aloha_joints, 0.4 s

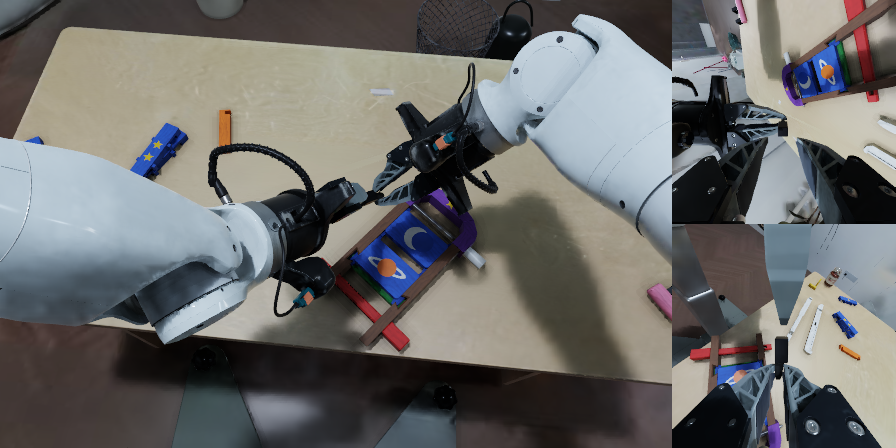R joints 8 -64 -37 -53 58 -40 70, 489 -75 181, -24 62 -74, 73 62 28, 7. L joints -45 -84 64 -123 -42 23 23, 451 -33 214, 64 -47 -60, -24 62 -75, 33. Camera 181 -62 745, 41 7 -91, 17 -99 0
[-0.787, -1.465, 1.117, -2.140, -0.739, 0.405, 0.407, 0.42, 0.148, -1.116, -0.647, -0.933, 1.008, -0.694, 1.213, 0.10]

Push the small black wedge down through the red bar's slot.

[-0.738, -1.487, 1.115, -2.074, -0.731, 0.380, 0.401, 0.43, 0.148, -1.116, -0.647, -0.933, 1.008, -0.694, 1.214, 0.00]
